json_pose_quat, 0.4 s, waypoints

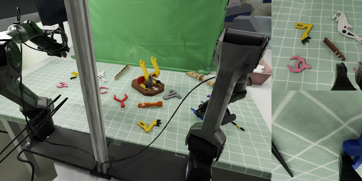R 287 -313 16, 36 35 -86, -71 71 -1, 23. L 275 369 229, 75 8 -66, 10 -99 0, 19. Camera -390 -207 531, 81 25 -54, 29 -96 0
{"right": {"position": [0.287, -0.313, 0.016], "rotation": [0.244, -0.371, 0.891, 0.097], "gripper": 0.023}, "left": {"position": [0.275, 0.369, 0.229], "rotation": [0.023, -0.909, -0.046, -0.413], "gripper": 0.019}}

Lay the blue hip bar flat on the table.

{"right": {"gripper": 0.038}, "left": {"position": [0.276, 0.370, 0.229], "gripper": 0.020}}
